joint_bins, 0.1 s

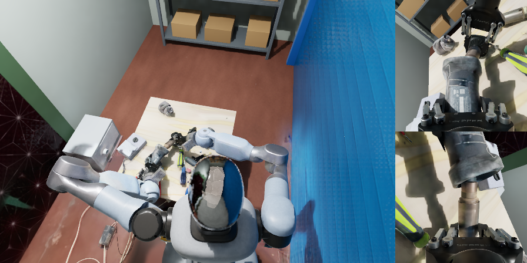R joints 6 77 -57 77 -8 -9 -32, 548 232 64, 31 68 -67, 55 45 71, 35. L joints 130 25 -43 -133 -64 7 -68, 426 308 97, 85 10 -51, -31 -68 -66, 63. Camera -171 25 1275, 55 4 -83, 3 -100 -2

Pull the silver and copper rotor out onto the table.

132 128 124 133 118 119 129 0 128 128 128 128 128 128 128 56
